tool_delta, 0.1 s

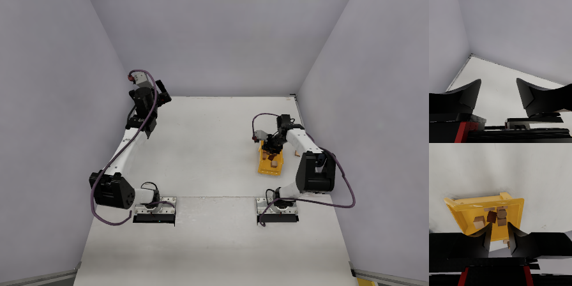R 323 885 458, -25 95 19, 19 -14 97, 39. L -274 626 610, -18 19 96, 94 -24 23, 92. Camera 967, 0 87 49, 100 0 0

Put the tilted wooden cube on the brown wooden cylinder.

R497507510498500499501 L500500500500500500500
